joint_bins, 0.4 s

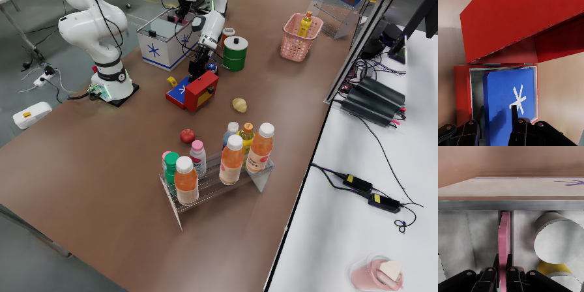R joints -30 -58 95 -116 74 94 37, 24 33 153, -30 1 -95, 1 -100 -1, 9. L joints -54 66 -26 -71 -29 174 -18, 313 -310 63, -2 -72 -69, -13 -68 72, 34. Camera 867 -1152 877, -24 54 -81, 88 47 5

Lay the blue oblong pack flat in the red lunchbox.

129 128 128 128 126 128 129 88 128 128 128 128 128 128 128 100
